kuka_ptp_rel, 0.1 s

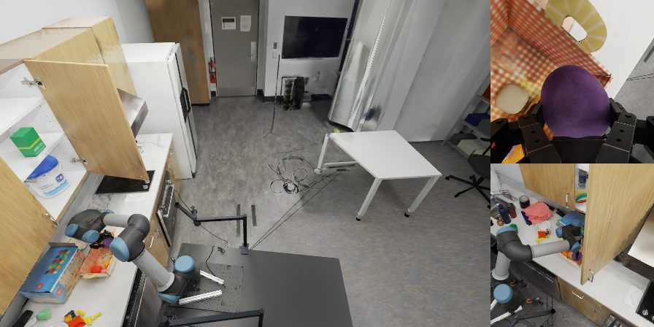R joints -207 -63 86 -102 -112 27, 562 -237 338, -32 -25 -91, -71 -57 41, 62. Camera -315 737 1821, -7 -76 -65, -100 9 0

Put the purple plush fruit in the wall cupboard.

PTP_REL {A1 -0.01, A2 0.17, A3 0.09, A4 -0.26, A5 0.00, A6 -0.01}
GRIP(22.2)
